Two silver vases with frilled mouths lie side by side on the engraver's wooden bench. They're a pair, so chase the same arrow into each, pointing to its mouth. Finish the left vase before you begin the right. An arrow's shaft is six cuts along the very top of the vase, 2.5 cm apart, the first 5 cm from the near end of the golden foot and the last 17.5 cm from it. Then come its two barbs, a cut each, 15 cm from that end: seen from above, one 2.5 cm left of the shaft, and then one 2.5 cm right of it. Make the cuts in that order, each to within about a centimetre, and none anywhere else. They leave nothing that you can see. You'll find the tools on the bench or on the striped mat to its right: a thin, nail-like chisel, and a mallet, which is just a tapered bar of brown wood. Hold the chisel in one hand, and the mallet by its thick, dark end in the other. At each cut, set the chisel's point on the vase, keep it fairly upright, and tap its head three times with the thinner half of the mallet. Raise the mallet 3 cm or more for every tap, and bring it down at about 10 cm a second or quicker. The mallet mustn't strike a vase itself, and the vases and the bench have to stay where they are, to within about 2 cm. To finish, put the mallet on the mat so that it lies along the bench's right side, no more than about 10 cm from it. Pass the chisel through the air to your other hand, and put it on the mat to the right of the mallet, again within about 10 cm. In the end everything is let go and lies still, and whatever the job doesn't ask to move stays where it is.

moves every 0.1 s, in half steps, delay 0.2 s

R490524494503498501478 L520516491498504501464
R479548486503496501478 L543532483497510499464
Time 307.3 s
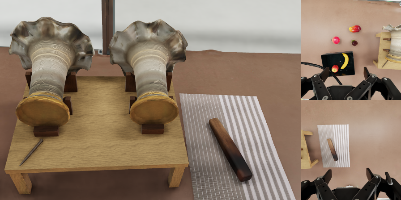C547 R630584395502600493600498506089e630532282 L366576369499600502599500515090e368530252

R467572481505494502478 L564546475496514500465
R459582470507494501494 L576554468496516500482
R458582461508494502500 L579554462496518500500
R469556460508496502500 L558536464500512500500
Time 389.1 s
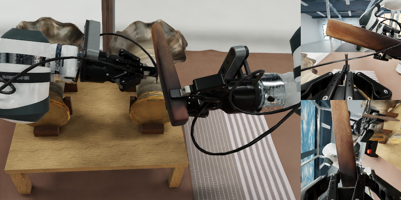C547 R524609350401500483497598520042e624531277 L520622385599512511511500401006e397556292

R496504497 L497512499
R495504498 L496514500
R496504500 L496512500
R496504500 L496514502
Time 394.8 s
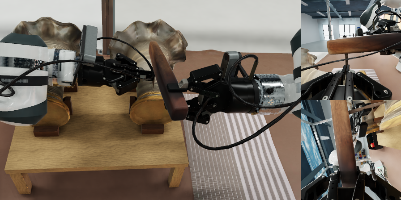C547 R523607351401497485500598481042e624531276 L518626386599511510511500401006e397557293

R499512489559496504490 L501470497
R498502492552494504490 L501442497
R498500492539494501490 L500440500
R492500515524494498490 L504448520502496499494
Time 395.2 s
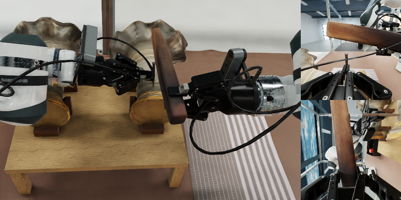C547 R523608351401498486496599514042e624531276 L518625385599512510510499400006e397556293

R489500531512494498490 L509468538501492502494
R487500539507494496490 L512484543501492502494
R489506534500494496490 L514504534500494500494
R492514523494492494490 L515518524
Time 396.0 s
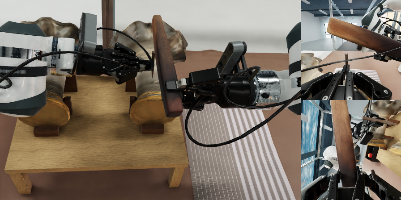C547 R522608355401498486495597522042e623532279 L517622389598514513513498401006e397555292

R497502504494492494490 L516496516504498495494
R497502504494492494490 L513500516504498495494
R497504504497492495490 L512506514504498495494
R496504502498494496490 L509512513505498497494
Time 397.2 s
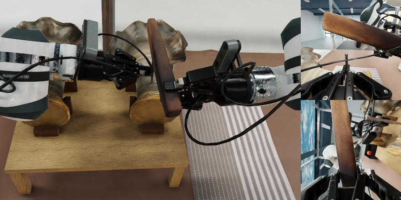C547 R521609356402500483497598519042e623533282 L518626389598515513513498401006e397557294

R503496496 L505502513504498495494
R503496496 L504502511504498495494
R503496496 L503502510
R503496496 L501502506
R503496496 L499504503
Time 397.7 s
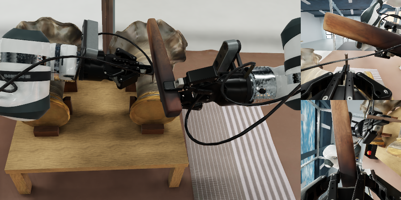C547 R521609356402500483497598519042e623533282 L518626391598512514514500401006e398558294

R503496496 L498504501
R503496496 L497504499
R503498496 L497504499
L497504499
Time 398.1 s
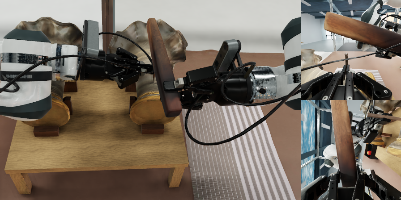C547 R521609356402500483496598519042e623533282 L519626391598512514514500401006e398559295

L497504499
R503502496 L497504499
R503502496 L497504499
L497504499
L497504499
L497504499
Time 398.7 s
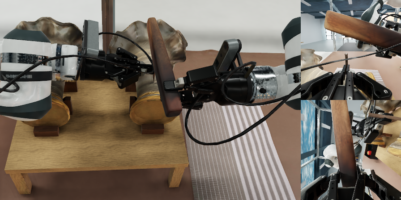C547 R521609356402500483497598519042e623533282 L519626391598512514514500401006e398559295

L497504499
L497504499
L497504499
L497504499
R501500502452502492490 L497502499
R501500502412502484490 L498500501
R499500503417502486490
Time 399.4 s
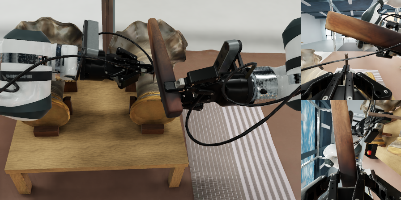C547 R521609355402500483497599515042e623533281 L519626391598512514514500401007e398559295

R499498503433502489490
R499500503445502491490
R498512505504502498490
R496526505556504506490
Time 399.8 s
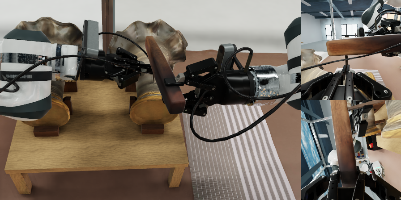C547 R522606355402498482502598480042e623532281 L519626391598512514514500401007e398559295

R494532506566504508490
R493524508571502509490
R492518511574502510490
R491516512544502506490
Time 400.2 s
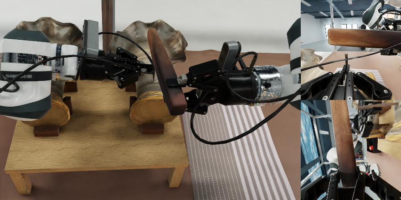C547 R523607354402499482498600505042e624532280 L518626391598512514514500401007e398559295

R491516512513502500490
R491516512451502490490
R491516512408502482490
R491514512415502482490
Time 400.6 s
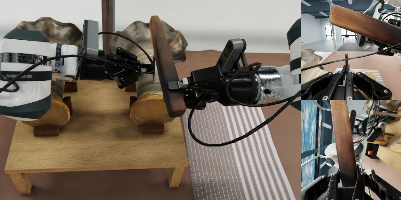C547 R523607354402499482497600509042e624532280 L518626391598512514514500401007e398559295

R491514512433502486490
R491514512449502489490
R491516512509502500490
R491526512560502506490
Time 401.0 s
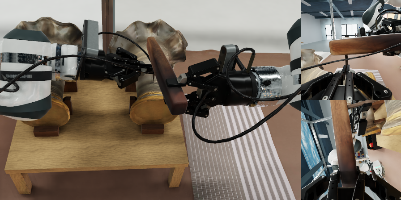C547 R523606354402498482502598480042e624532279 L518626391598512514514500401007e398559295

R490530510566502508490
R490526510569502510490
R488522511569502510490
R488522511541502505490
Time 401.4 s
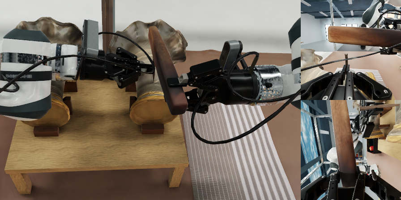C547 R523606354402499483498600506042e624532279 L518626391598512514514500401007e398559295

R488520511511502499490
R488520511450500488490
R488520511408500482490
R488518511415500482490
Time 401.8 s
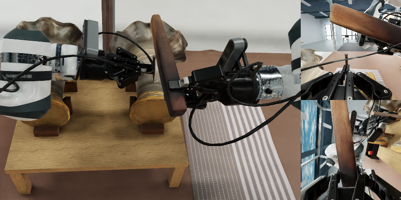C547 R523607354402499483496599516042e624532279 L518626391598512514514500401007e398559295

R488518511433500486490
R488518511449500489490
R488518511512502500490
R488528511560502506490
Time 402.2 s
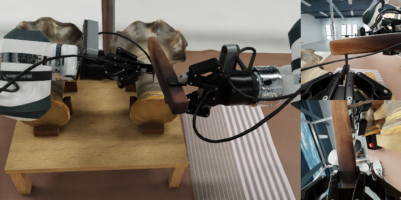C547 R523605354402498482502598480042e624532279 L518626391598512514514500401007e398559295

R487530509566502508490
R487520509563502507490 L499470498
R487512509554502507490 L499440498
R488512511541502505490 L501438497
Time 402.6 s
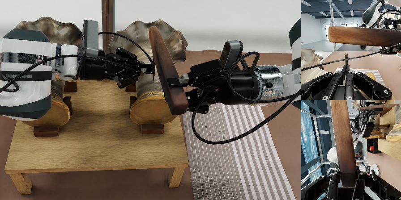C547 R523606354402499483498600505042e624532279 L518626392598512514514500401006e398559295

R486512533526502502490 L507442512499496498494
R487510551516502500490 L512454526497492499494
R487510560511500499490 L514466529497490499494
R486516553504500498490 L515484519496494497494
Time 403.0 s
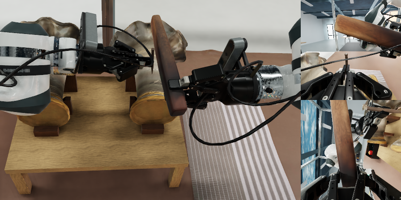C547 R523606355401499483495598521042e624532279 L517621395597514518518502402006e398557294

R484522543496500497490 L516496509497498495494
R483528532494500497490 L518504504496500493494
R483526527494498497490 L518498504498500492494
R484520525494498497490 L518488504498500492494
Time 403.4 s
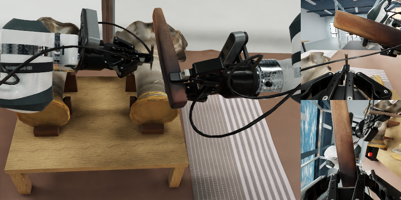C547 R523606359401499484495598522042e624533281 L516623397597516521521501402006e398558294

R484516525 L520478503500500491494
R484514525 L519472501501500493494
R484514525 L516480500501500493494
R485514522 L514486501501502493494
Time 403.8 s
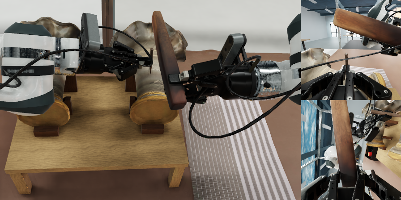C547 R523607359401499483496598520042e623533283 L517625397596516521521500402007e399559294

R487512514 L511494499501502493494
R489508506 L507500501502502495494
R496502500 L504504500502502495494
L504504500503502494494
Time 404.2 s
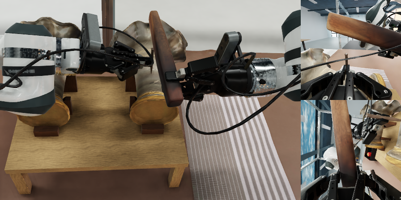C547 R521609362401500483496598519042e623534286 L517625397597515521521499402007e399559294

R503496496 L504504500503502494494
R503496496 L504504498502502495494
R503496496 L504504498
R503496496 L504504498
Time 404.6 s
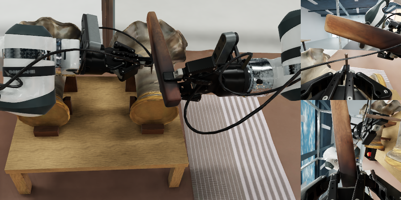C547 R521609362402500483496598519042e623534287 L517625397597515521522500402007e399559295

R503496496 L504504498
R502496495 L502504499
R503496496 L502504499
R504496495 L502504499
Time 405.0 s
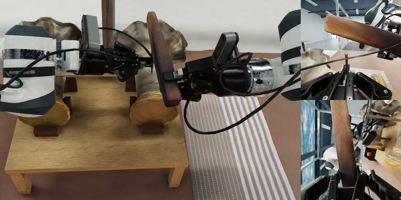C547 R521609362402500483496598519042e623534287 L517625397597513521521500402007e399559295

R504498495 L502504499
R504500495 L502504499
R504502495 L502504499
R504504495 L502504499
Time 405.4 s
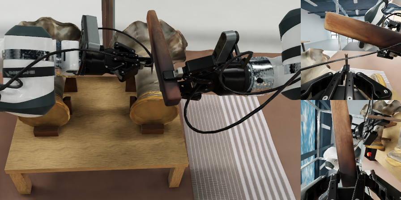C547 R521608362402500483497598519042e623534286 L517625397597513521521500402007e399560295

R503504496 L502504499
L502504499
L502504499
L502504499
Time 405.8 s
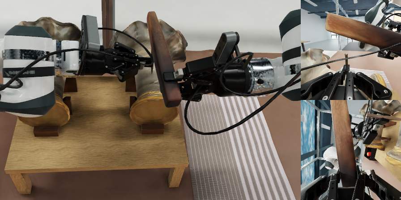C547 R521609362402500483497598519042e623534286 L517625397597513521521500402007e399560295

L502504499
R501498502455502493490 L500502500
R500498500413502486490 L498500501
R500498500418500488490
R498498501438500490490
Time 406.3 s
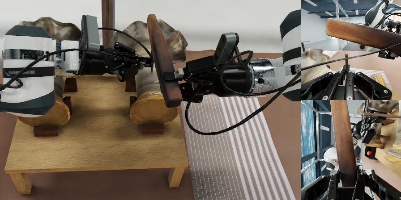C547 R521609362401500483500600501042e623534286 L517625397597513521521500402007e399560295

R499502503451502493490
R498514501508502502490
R498526501560502510490
R496528500567500511490
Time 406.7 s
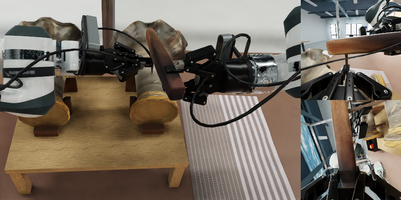C547 R522605362402500483504598480042e623533284 L517625397597512520521500402006e399560295

R495518503571500514490
R492510507571500514490
R492510507544500510490
R492508507514500504490
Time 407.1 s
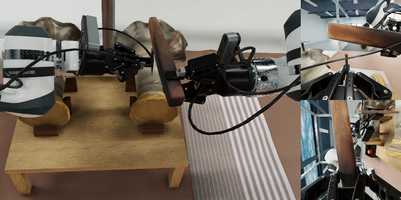C547 R522607361401501483498599516042e623533284 L517625397597512520521500402006e398560295

R492508507451500494490
R492508507408500486490
R492508507416500489490
R492508507433500491490
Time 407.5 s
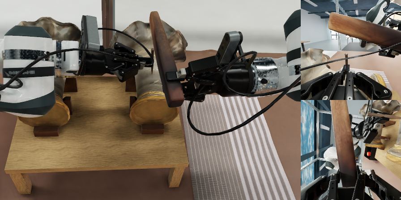C547 R522607361401501483500600504042e623533284 L517625397597512520521500402006e398560295

R492508507449500494490
R492512507509500504490
R492522507560500510490
R493526504566500512490
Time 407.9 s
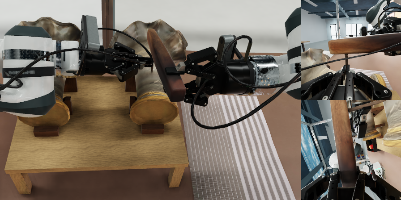C547 R522605361401500483504598481042e623533283 L517625397597512521521500402006e398560295

R491518505569498515490
R490514507568498513490
R490512507541498509490
R490512507512498505490
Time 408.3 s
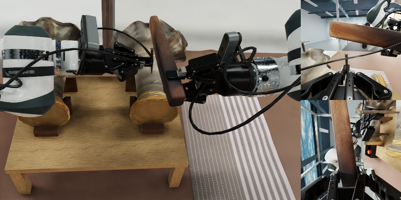C547 R523607361401501484498599517042e623533283 L517625397597512521521500402006e398560295

R490512507451498494490
R490512507408500486490
R490512507414500488490
R490512507432500492490
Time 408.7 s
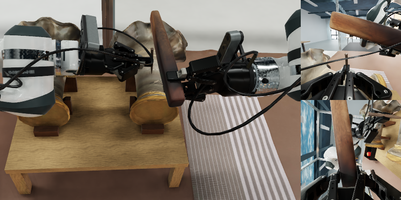C547 R523607361401501484500600505042e623533283 L517625397597512521521500402007e398560295

R490510507449500494490
R490512507511500503490
R490522507560500510490
R491526505567500514490
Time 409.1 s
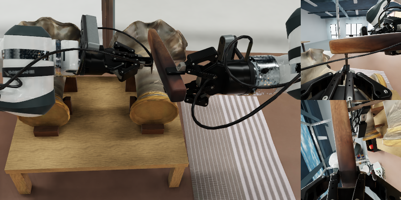C547 R522605361401501483504598481042e623533283 L517625397597513521521500402007e398560295

R489514506562498514490 L501470497
R489506506554498512490 L501440497
R489502508540498510490 L501438497
R487500530524498507490 L507440517499494498494
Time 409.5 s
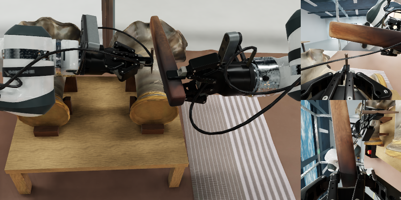C547 R523607361401501484499599514042e623533283 L517625398597514521521501402007e398559295

R485498547514498504490 L510450531499488498494
R485498556509498504490 L514460534498488496494
R487506551502498504490 L516478521499492494494
R487516539495496503490 L519494510499496494494
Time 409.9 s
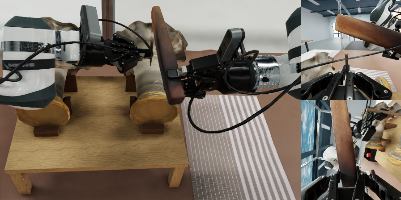C547 R522605363401501484498597523042e623533284 L516620402595516526526501403007e398559295

R488522529491496500490 L517504507498498492494
R490518524491496500490 L516498505498498492494
R491512521494496501490 L516486505500498491494
R491508521 L516476505501498490494
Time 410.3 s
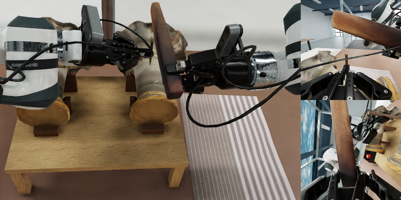C547 R522606365401501485498598521042e623534286 L516624403595517526527501404007e399560295

R490506519 L515472503501498490494
R490506519 L514480501501498490494
R491506516 L512484500501498490494
R492506511 L509494500503500494494
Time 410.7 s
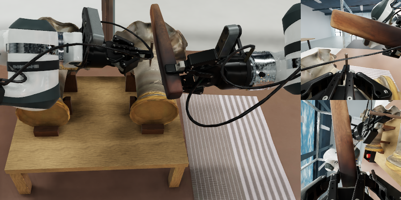C547 R522606367401501484498598520042e623535287 L516624403595517527527500404007e399561296

R494504506 L506498499503500494494
L504502498503500494494
R500496496 L504504498503500494494
R502494495 L503504496504500495494
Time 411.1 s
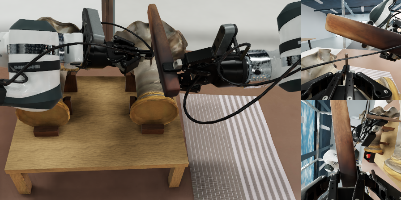C547 R521608369401500483497598519042e622536290 L517624404595516527528499404006e399561296

R503494494 L503504496
R503496494 L503506496
R504496495 L503506496
R504496495 L503506496
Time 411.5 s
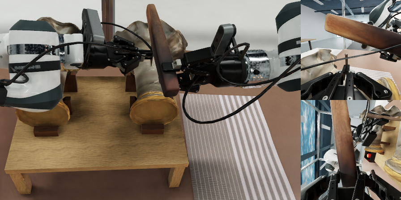C547 R520608369402500483496598519042e622536291 L517624404595515528528499404006e400561296

R503496496 L500506496
R502496495 L500506496
R502498495 L498506496
R502498495 L498506496
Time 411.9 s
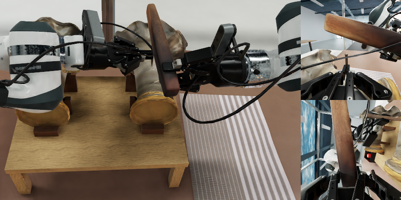C547 R520607369402500483496598519042e622536291 L517624404595514528528500404006e400561296

R502502495 L498506496
R502504495 L498506496
R503504496 L498506496
R501504497 L498506496
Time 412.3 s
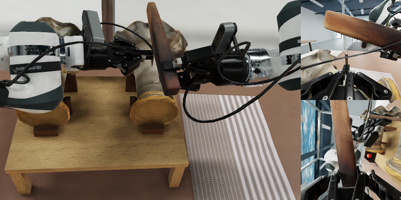C547 R521607368402500482496598520042e622536290 L517624404595513528528500404006e400561296

L498506496
L498504496
L498504496
L498504496
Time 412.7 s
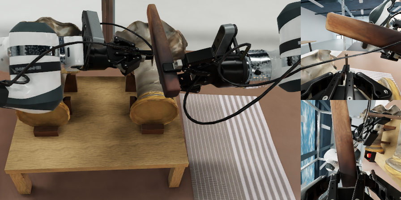C547 R521607368402500482497598519042e622536290 L517624403595513528528500404006e400561296

R499500503454502491490 L499502498
R499500503412502484490 L497500499
R499500503417502486490
R499500503434502488490
R499500503450502491490
R500512504505502502490
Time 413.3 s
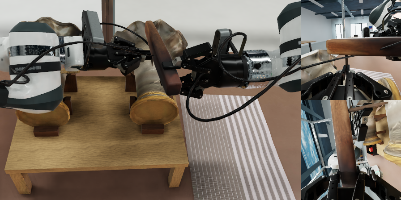C547 R521606367402500482503599485042e622535289 L517624403595513528528500404006e400561296

R500526504558502510490
R498530505566502512490
R498520508568502513490
R495514512568502513490
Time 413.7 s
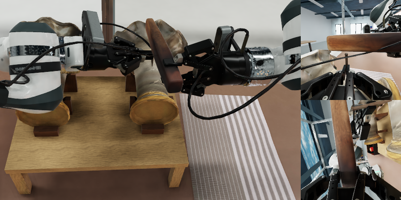C547 R521606366402501483501600499042e623535288 L517624403595513528528500404006e400561296

R496510514543502508490
R496510514511500503490
R495510512451500493490
R495510512408502486490
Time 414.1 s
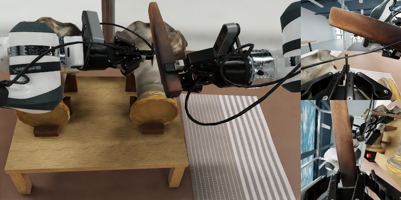C547 R521606366401501483497597522042e623535288 L517624403595513528528500404006e400561296

R495510512415502487490
R496510514433502491490
R496510514449502494490
R496512514508502502490
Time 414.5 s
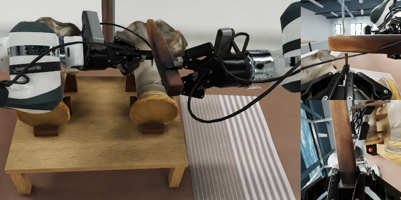C547 R521606366402501483503599486042e623535288 L517624403595513528528500404006e400561296

R495522512558502510490
R494524510565502510490
R494518510567500514490
R492514511566500512490
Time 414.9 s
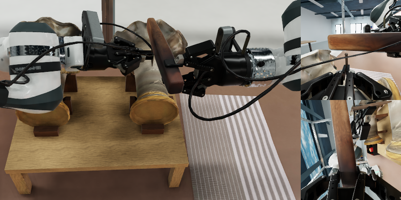C547 R522605367401501483501600500042e623535287 L517624403595513528528500404006e400561296

R492514511539500509490
R492514511509500504490
R492514511451500493490
R492512511408500486490
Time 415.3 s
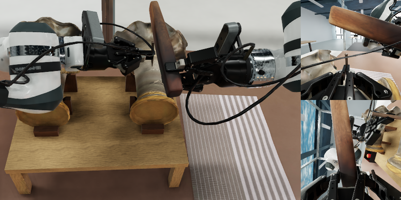C547 R522606367401501483497597522042e623535287 L517624403595513528528500404006e400561296

R493512513414500488490
R492512514431500490490
R492512514448500492490
R492514514511500503490
